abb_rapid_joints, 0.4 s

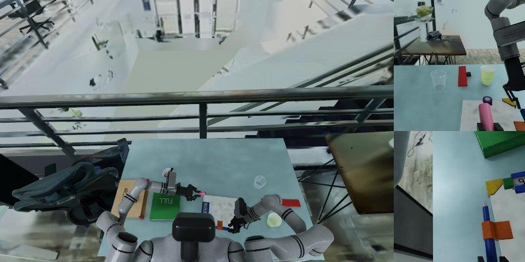R joints 12 63 -121 -103 -76 -71 120, 155 -197 85, -20 54 -82, 94 -12 -31, 26. L joints -28 -96 105 82 73 67 -105, 306 -17 185, 0 -91 -41, -100 0 -1, 18. Camera -72 -48 1233, 62 4 -78, 2 -100 -3
T_ROB_R: MoveAbsJ [11.9,62.9,-121.0,-102.6,-75.9,-70.9,119.7], vmax, fine, tool0;
T_ROB_R: g_MoveTo 26.5;
T_ROB_L: MoveAbsJ [-27.7,-96.3,105.3,82.1,73.3,67.3,-104.9], vmax, fine, tool0;
T_ROB_L: g_MoveTo 18.0;

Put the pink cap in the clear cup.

T_ROB_R: MoveAbsJ [13.5,62.0,-114.4,-100.3,-70.3,-74.6,116.2], vmax, fine, tool0;
T_ROB_R: g_MoveTo 26.3;
T_ROB_L: MoveAbsJ [-27.5,-97.2,105.3,80.8,73.0,67.5,-103.5], vmax, fine, tool0;
T_ROB_L: g_MoveTo 0.0;
